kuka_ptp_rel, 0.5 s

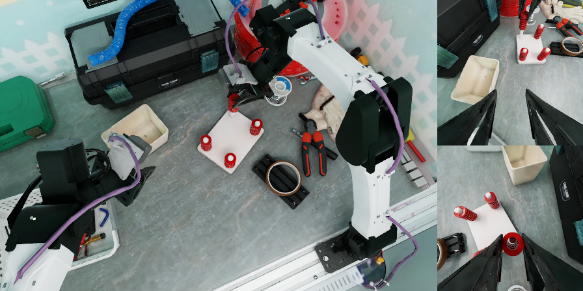R joints 4 131 117 -75 -41 -87, 440 -163 109, -3 65 -76, 100 3 -2, 30. L joints -20 90 69 -33 26 32, 351 99 164, 34 -61 -72, -87 -49 -1, 46. Camera 142 11 753, 29 -13 -95, -39 -92 0

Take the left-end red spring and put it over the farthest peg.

R: PTP_REL {A1 0.19, A2 0.76, A3 -5.86, A4 7.24, A5 0.54, A6 0.07}
R: GRIP(0.2)
L: GRIP(46.8)
